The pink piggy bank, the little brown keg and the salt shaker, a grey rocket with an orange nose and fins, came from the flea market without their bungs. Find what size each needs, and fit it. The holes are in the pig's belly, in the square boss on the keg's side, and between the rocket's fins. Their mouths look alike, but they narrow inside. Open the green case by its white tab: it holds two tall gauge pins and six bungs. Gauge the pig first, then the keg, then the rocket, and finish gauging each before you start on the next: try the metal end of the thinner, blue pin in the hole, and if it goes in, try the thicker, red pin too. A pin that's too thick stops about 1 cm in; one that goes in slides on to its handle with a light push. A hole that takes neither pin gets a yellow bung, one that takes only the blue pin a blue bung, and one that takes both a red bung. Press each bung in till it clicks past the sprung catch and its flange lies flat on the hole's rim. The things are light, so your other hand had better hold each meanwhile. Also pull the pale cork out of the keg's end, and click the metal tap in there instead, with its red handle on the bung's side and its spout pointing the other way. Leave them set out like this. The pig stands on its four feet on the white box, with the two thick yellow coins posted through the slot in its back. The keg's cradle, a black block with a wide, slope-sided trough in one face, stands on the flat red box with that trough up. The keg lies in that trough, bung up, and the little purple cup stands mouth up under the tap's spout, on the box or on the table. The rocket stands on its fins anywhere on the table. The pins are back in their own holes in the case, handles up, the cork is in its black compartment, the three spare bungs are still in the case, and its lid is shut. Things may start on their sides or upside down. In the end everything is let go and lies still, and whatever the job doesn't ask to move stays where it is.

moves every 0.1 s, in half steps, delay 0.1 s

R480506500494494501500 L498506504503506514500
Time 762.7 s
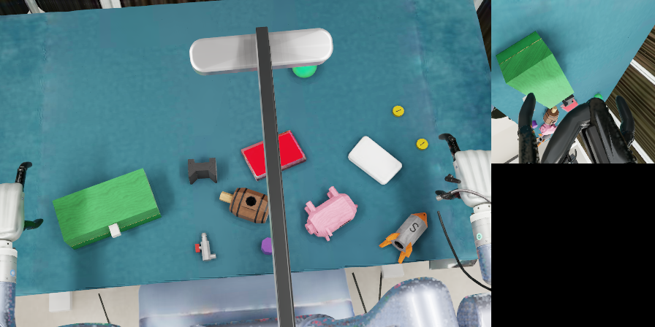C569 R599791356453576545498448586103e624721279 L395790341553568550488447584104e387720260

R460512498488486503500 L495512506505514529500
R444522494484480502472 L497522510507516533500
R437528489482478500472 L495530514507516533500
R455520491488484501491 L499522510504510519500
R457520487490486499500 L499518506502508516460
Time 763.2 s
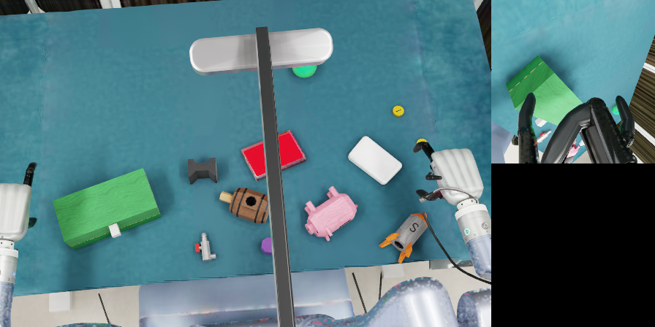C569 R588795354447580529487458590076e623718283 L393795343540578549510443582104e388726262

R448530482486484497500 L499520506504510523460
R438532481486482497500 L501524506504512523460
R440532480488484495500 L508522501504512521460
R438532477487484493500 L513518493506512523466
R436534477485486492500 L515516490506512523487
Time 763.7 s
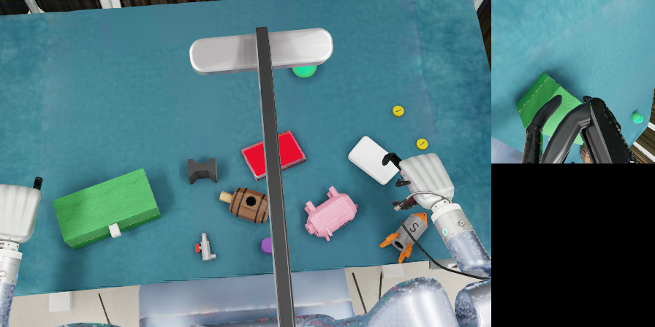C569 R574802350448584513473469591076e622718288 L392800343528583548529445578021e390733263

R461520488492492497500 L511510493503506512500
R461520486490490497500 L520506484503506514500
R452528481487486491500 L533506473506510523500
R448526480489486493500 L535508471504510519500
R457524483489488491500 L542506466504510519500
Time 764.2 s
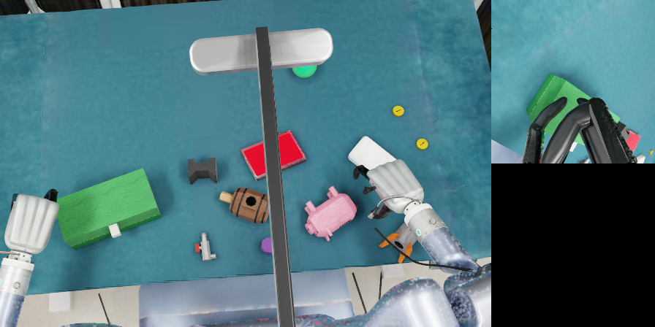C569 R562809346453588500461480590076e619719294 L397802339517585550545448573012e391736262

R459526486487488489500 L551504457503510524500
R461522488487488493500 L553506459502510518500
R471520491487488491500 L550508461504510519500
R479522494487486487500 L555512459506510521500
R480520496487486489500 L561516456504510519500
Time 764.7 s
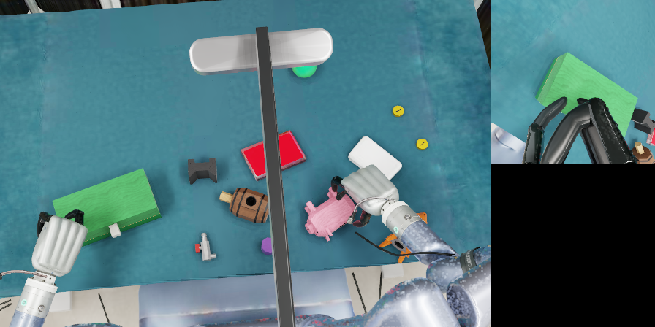C569 R553815342463592485449494586076e616719301 L409803330502585553561457566012e392738258

R490510499493492493500 L558520462504510521500
L560528466504510523500
L555530470504508521500
L551538475504510523500
L546544483503510524500
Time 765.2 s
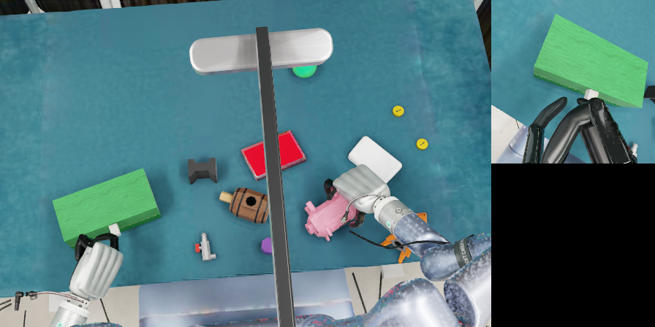C569 R552817342468592479445500584076e614717305 L423809322489581557575469558012e395745254

L541540488504508519500
L531534495504508517500
L522530500504506519500
L518526502502506516500
L516520502501506512500
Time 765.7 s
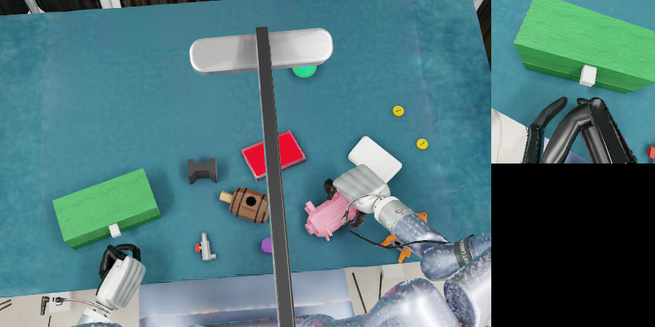C569 R552817342468592479445500584076e614717305 L430818320478576561583482552012e401753253

L510514501501504510500
L508510505503504510500
L505510509503506514500
L503510512504506517500
L503510512505506515500
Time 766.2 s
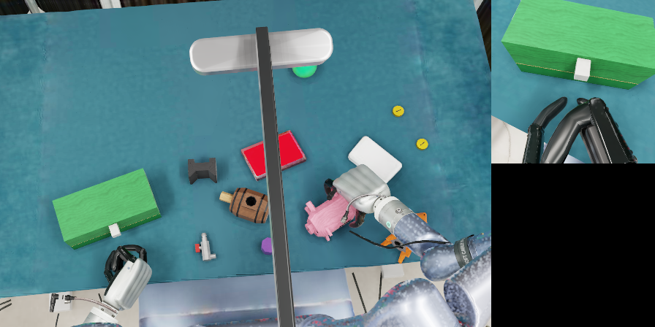C569 R552817342468592479445500584076e614717305 L432822321472572564587491548012e403755254

L505508511503504512500
L503504506501502506500
hold
hold
hold
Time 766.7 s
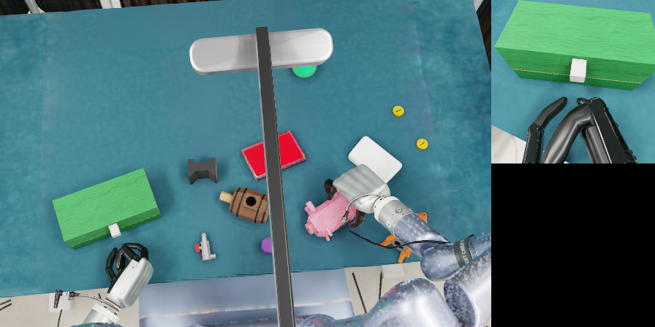C569 R552817342468593479445500584076e613717305 L432823323469568566589496546012e403756256

hold
R498512502 L494500517
R497524506 L489500533500502500500
R498530504 L486500535
R498526502 L485500529
R498522498 L488474523494500499500
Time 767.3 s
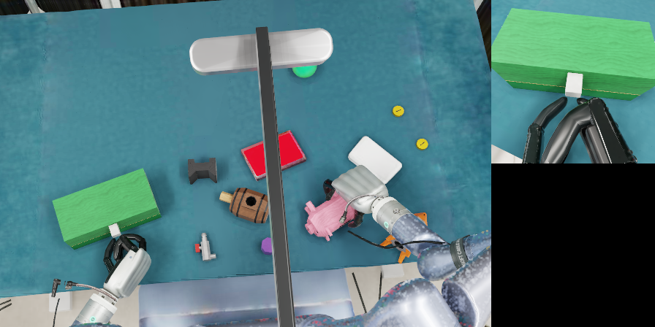C569 R552821343468593479445500584076e613720305 L431823328470569566589496545012e402754259

R498518498 L488448521490500497500
R498510498500500500460 L485440525490500497500
R500506496500500500460 L485446529490500497500
R501506494498500500460 L483452532490500497500
R501506494498500500460 L482454536492500497500
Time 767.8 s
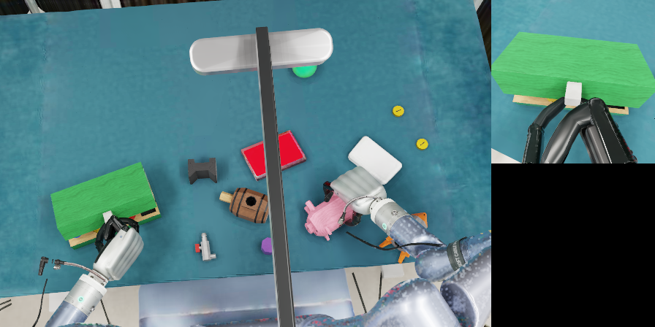C569 R551823343468593480445499584059e612723305 L428811334472575560589496546012e393740265

R501506494498500500460 L480460542490500499500
R501506494 L479462546490500499500
R501506494 L476468552492500499500
R501506494 L476474552492500497500
R501506494 L476480556490500499500
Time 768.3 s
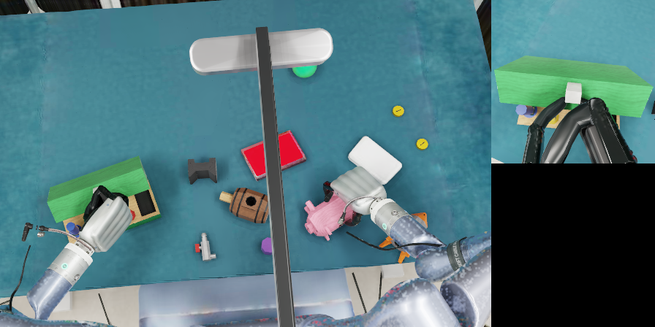C569 R551823343468593480445499584059e612723305 L424802345475581553589497546012e389725273

R501506494 L474484556490500499500
R501506494 L474492558492500499500
R501506494 L474498558492500499500
R501506494 L476504558492500499500
R501506494 L476508558492500499500
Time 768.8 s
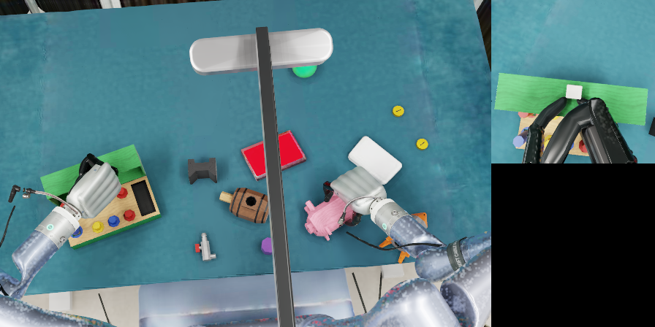C569 R551823343468593480445499584059e612723305 L418801359478587545589498546012e391718282

R501506494 L479518550492500499500
R501506494 L484520541494500499500
R501506494 L491520531494502499500
R501506494 L497502514
R501506494 L500488500
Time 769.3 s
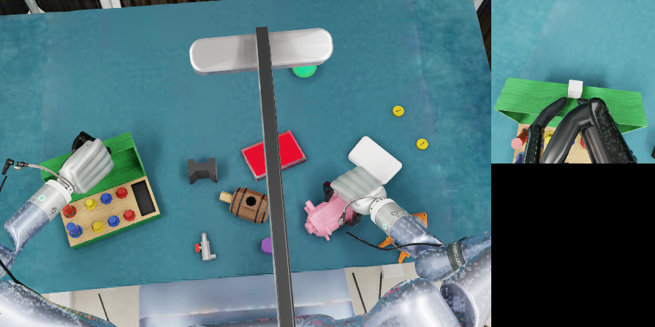C569 R551823343468593480445499584060e612723305 L414804370480590540589499546012e394720289

R501506494 L498482500
R501506494 L496482504
R501506494 L496484504
R501506494 L496486504
R501506494 L495484506
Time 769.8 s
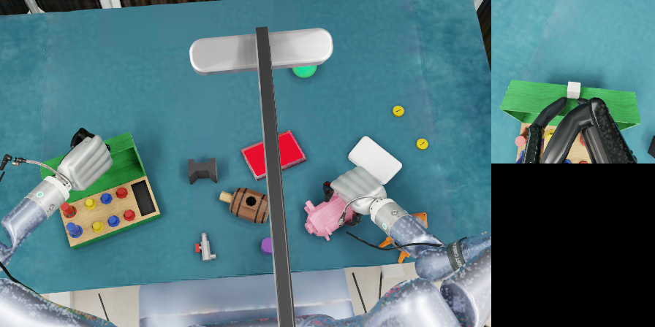C569 R551823343468593480445499584060e612723305 L414801371480590540589500546012e394716289

R501506494 L495484506
R501506494 L496490504
R501506494 L496496502
R501506494
R501506494
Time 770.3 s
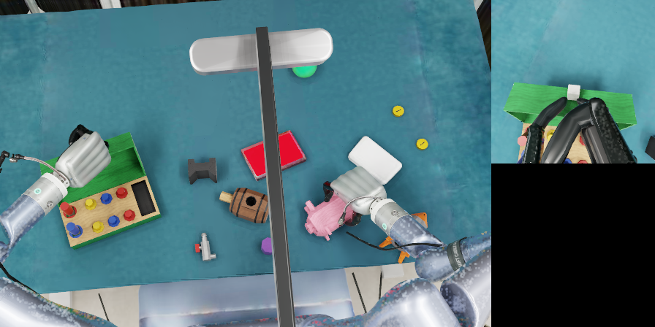C569 R551823343468593480445499584060e613723305 L414798371480590540589500546012e394714290

R501506494
R501506494
R501506494
R501506494
R501506494
R501492494
R501478494
R492462497497496514490 L508484499488502495500
R486456499497492526490 L516470498477506488500
R474450495501488526490 L533456493473510487500
R461446490499488528490 L548460483471512489500
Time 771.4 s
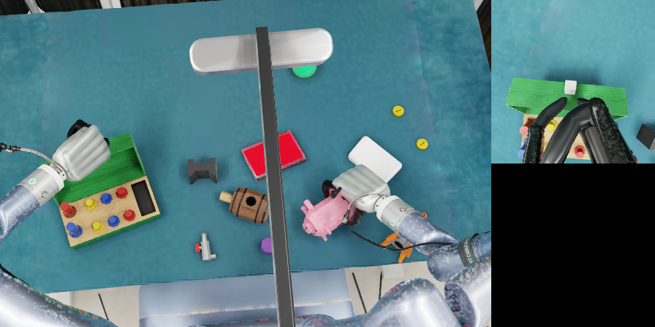C569 R549816341457587476443495582060e614718304 L416794371487595529589498545011e395707292

R451446489499490526490 L556462482473510489540
R453448491502492522490 L554464482477508490540
R451452489500492522490 L550468483481508490540
R451452491500492520490 L552470485483506490534
R445452492498492522490 L556468484481506490521
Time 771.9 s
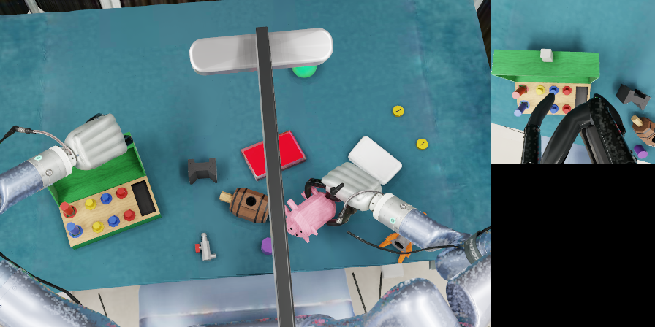C569 R537804338442575470440485578060e615715303 L430785366501600507592497539058e401692295

R441448492498494524490 L560464484479506490508
R464468496501496514490 L533478491490504495500
R462468498498496516490 L535478494490504495500
R450460499496494520490 L550474487481504490500
R438452498498492524490 L563462491483506488500
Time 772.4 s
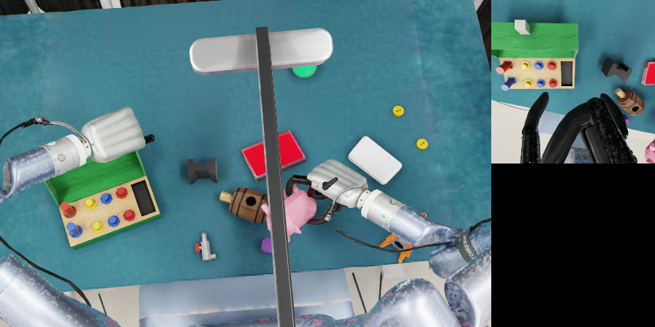C569 R526795336432564465440478577060e613715306 L442778362510599490592494538068e406684297

R460470498498494516490 L537478494491504493500
R459472504498494516490 L537480492491504491500
R447466511496494522490 L550474487483504486500
R437458509497494526490 L557468490483506486500
R438464514495494526490 L556474488481504486500
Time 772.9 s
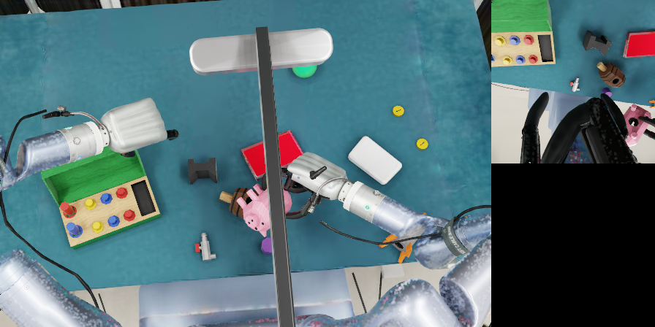C569 R514786337424550459440471575060e609719310 L455771360521595476593489536068e411680299

R436468517493492527490 L558478484480504482500
R446474516496492524490 L550484485484504484500
R446478518495494526490 L550490479484504482500
R445480522493494527490 L553494475482504480500
R454482515496494522490 L542498480486504482500
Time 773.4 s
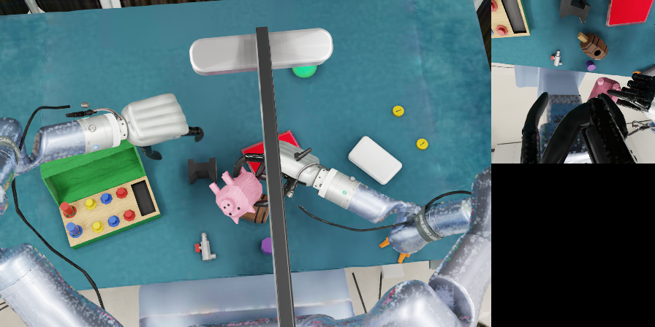C569 R500780342417529452444463574060e602728316 L468766356534585460591481537068e414681302

R465486510498494520490 L532500483488502485500
R471488511496496522490 L528502481486502484500
R473492509496496518490 L524504482488502485500
R477490508496496516490 L520504486491502487500
R485492505499498510490 L513504491495500491500
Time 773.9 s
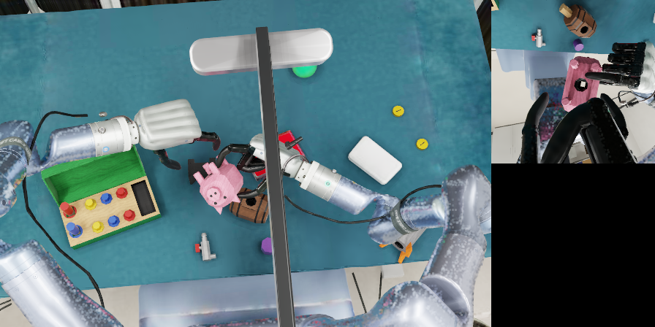C569 R492779345416513448448458574060e593737319 L476766351544574450588473538068e414686305

R490494501499498510490 L511504493495500493500
R492492501497496514490 L511504491493502491500
R490494501496496516490 L511504489493502491500
R490496499496498516490 L511506489493502491500
R490496499494496515490 L513506489491500489500
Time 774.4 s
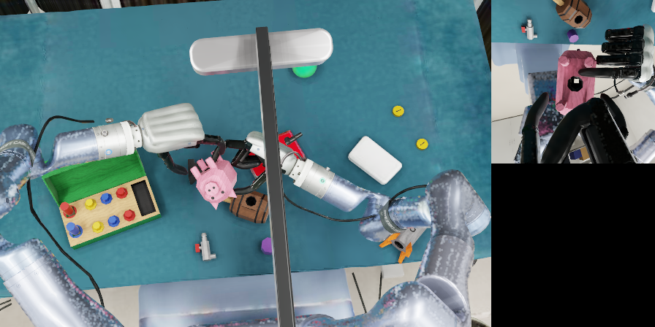C569 R490778347416502446451455575060e588742319 L479767349549568446587469539068e414690307

R494496499497498510490 L509504493495500493500
R496498498 L502502496
R498496496
R500494498
R500494498
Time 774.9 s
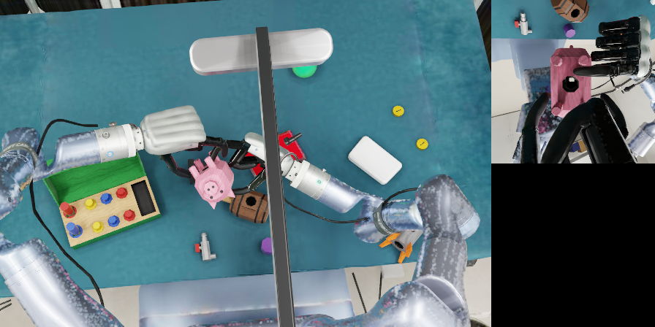C569 R489778347416497445452454575060e586746318 L480767348551565444586467540069e414692308

R500496500
hold
hold
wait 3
L505510494498500500500
L509516491496498498500
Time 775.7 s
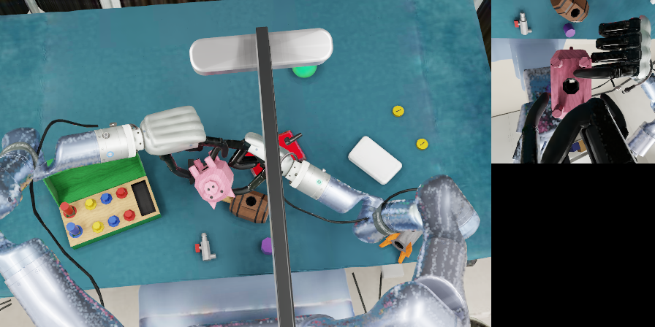C569 R489777346416497445452454575060e586746318 L480767348551565444586467540069e413693308

L507516491
L505512494
L507512495
L507512495
L504508496
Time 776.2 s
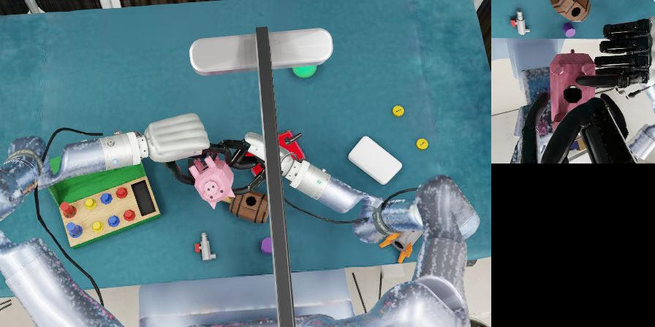C569 R489777346416497445452454575060e586746318 L482771346552563443585467541069e413695308

L504508496
L505512494
L502508496
L502502500500500500460
L502500502500500500460
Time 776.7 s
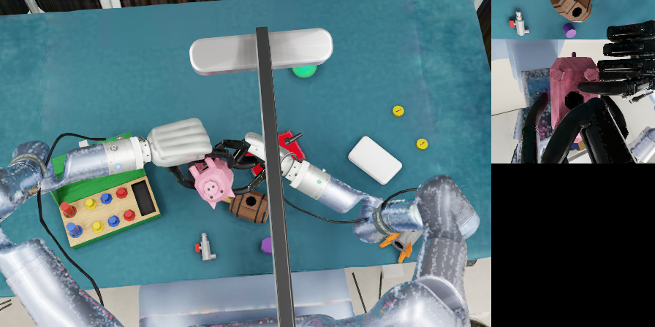C569 R489777346416497445452454575060e586746318 L483773345552563443585467541064e413696309

L500500502500500500460
L500500500500500500460
L500500500500498500460
hold
hold
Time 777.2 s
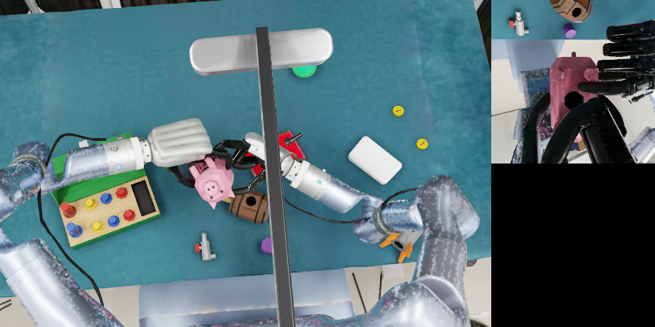C569 R489778346416497445452454575060e586746318 L483773345552563443585466541059e413696309

hold
hold
R502498500500500500521
R502498500500500500521
R506498503500500500515
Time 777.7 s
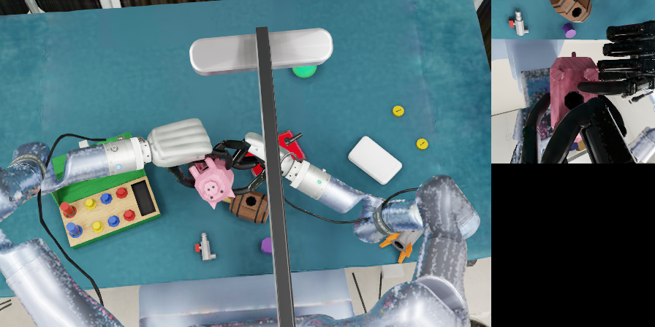C569 R489777346417497445452454575063e586746318 L483773345553563443585467541059e413696309

R510500505500500500506
R517498508500500498505 L497500492516504498490
R523496508 L490502481532506497490
R527496509 L483502470537506496490
R527496507 L477500467537504496490
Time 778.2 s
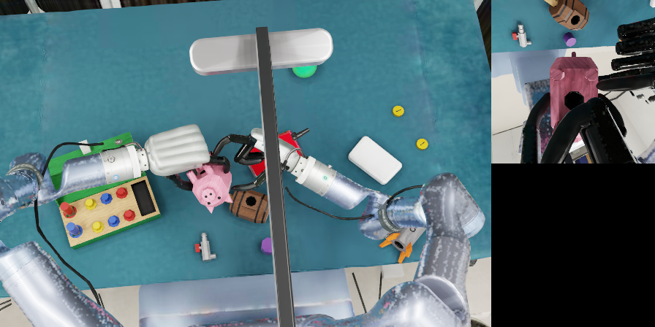C569 R492775348416496445453454575067e587744318 L482774343552572453585460533059e410698307

R518500504 L477500467535504496490
R506504499 L477500469535506496490
R500506496 L483498472537508494490
R502506498 L487498472537508494490
R502508498 L494498477535506494490
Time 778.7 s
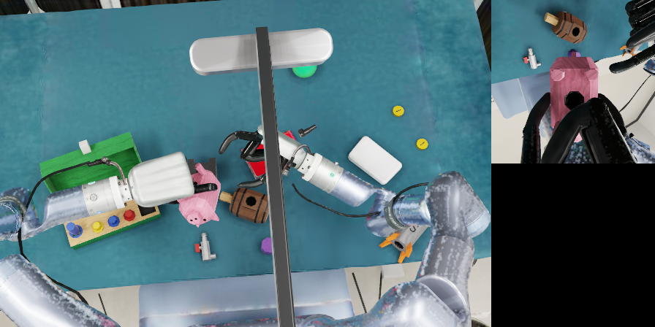C569 R495774349417496445453454575067e589742318 L476774336552582478585449512059e402703300

R502508498 L498498480535506496490
R504498496486494497500 L504498482537508496490
R507490495472488497500 L506496485537508494490
R503490492466486496508 L509496487537508494490
R497496488464488494508 L513496487537508494490
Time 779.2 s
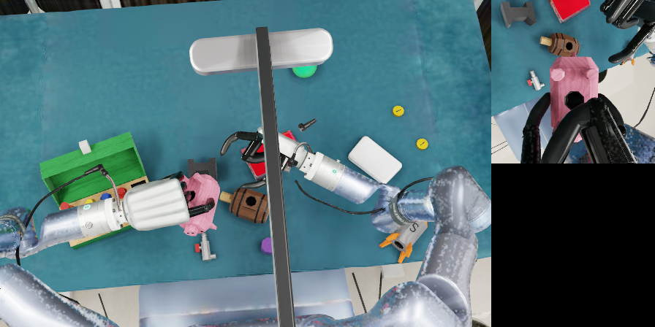C569 R496773348420489441448465578068e590738320 L476774332555584504583446488059e398712297

R494506483464488496506 L515496490537508494490
R492514481466488496500 L515496490537508496490
R490520479466488496500 L513496491537508496490
R490520477464488498500 L513496491537508494490
R491524475466488498500 L513498493537508494490
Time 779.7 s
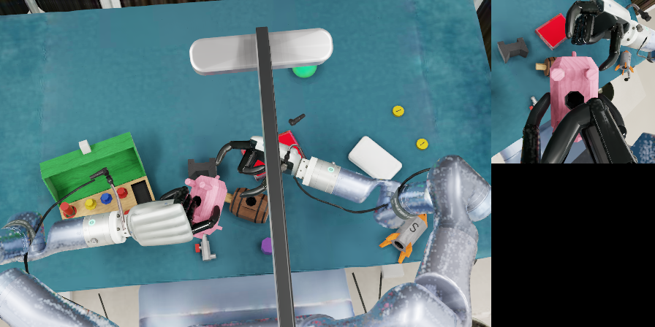C569 R494775343426470440439493579070e588733323 L479773331558576529580452464059e398721296

R491524475468488497500 L511498493535508496490
R493514485480492498500 L508498497521506496490
R493510487482492498500 L506498497519506496490
R493510485478490500500 L504496498524506497490
R494512483480490498500 L504498496523506496490
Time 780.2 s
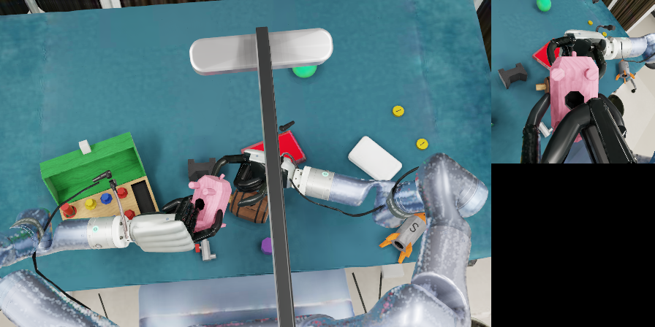C569 R492778339431456443432513573070e584734325 L480773330563564544576461449059e400728297

R493510485478490498500 L504498498512502497490
R493508487474490497500 L504498496
R493506487480490498500
R493502489476490498500
R493500489468488497500
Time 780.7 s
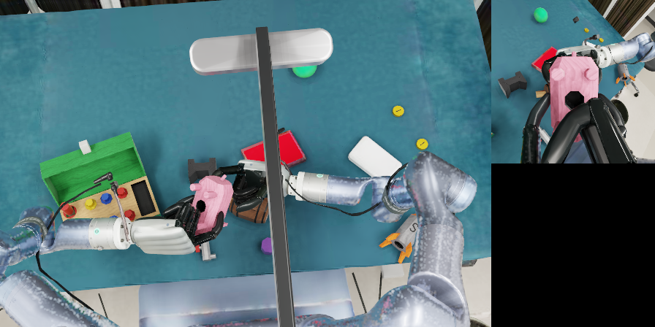C569 R491780337434445449427529562070e580734326 L481772330564560548575464445059e401730297

R495502489482490498500
R499502494
hold
hold
hold
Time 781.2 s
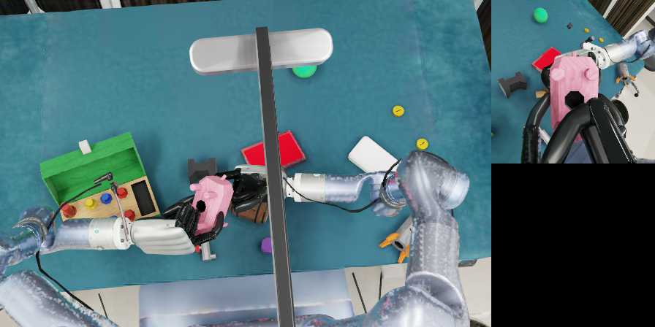C569 R491780336436440452425536555070e578733327 L481772330564560548575464445059e401730297

R491492493502500500500
R483486486
R481480490
R483482492
R486484495
R490488497
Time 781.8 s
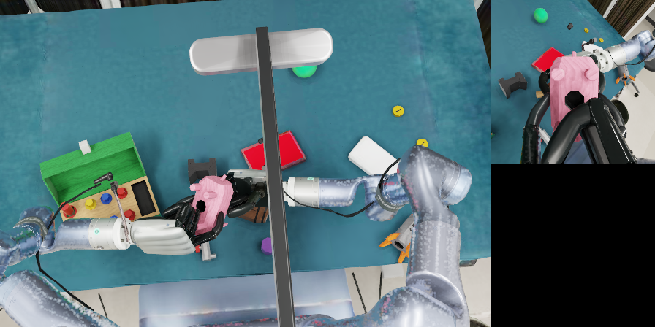C569 R487777332436441451425536555071e578730328 L481772330564560548575464445059e401730297

R494492501502500500460
R498496504502500500460
R500498504502502500460
R500498504502502500460
R500498504500500500460
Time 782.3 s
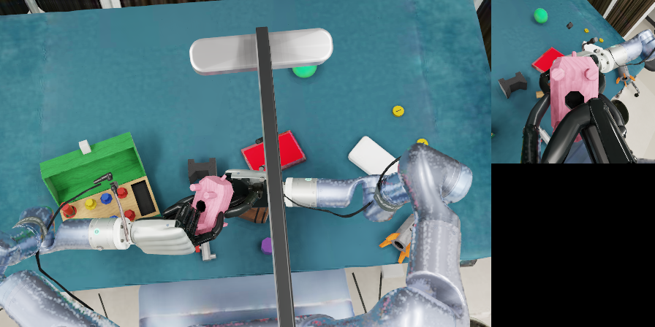C569 R486776331436441450425535555059e578729329 L481772330564560548575464445060e401730297

R500498504
hold
hold
hold
L500500500500502500523
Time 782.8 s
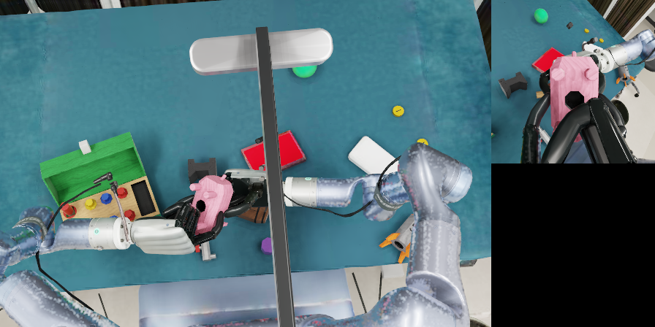C569 R486776332436441450424535555059e577729329 L481772330564560548575464445060e401730297

L498500500500502500523
L496498496500500500517
L495498493500500500506
L487492493
L481488490
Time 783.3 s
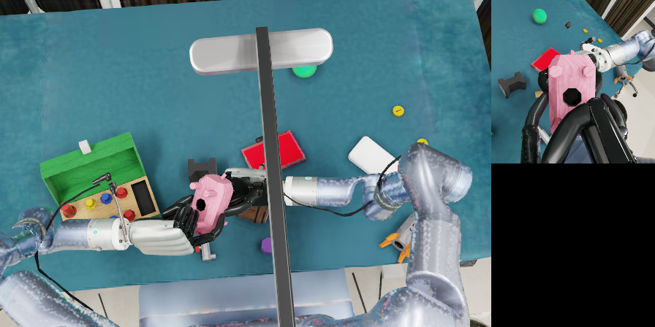C569 R486776332436441450425535555059e577729329 L480771329565559548575463444068e401729296

L479486488
L479486486
L467484485491492507500
L456482481481484510500
R487512505502510496490 L439490488475480511500
